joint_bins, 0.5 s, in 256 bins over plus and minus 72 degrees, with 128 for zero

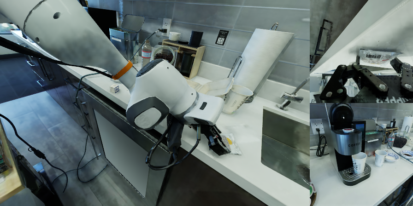R joints -48 64 -6 -71 -1 186 7, 564 -712 10, 45 -63 -64, 81 58 -1, 71. Camera 207 -676 326, 66 47 -58, 63 -77 10

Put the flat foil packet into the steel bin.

128 123 128 125 128 127 128 168
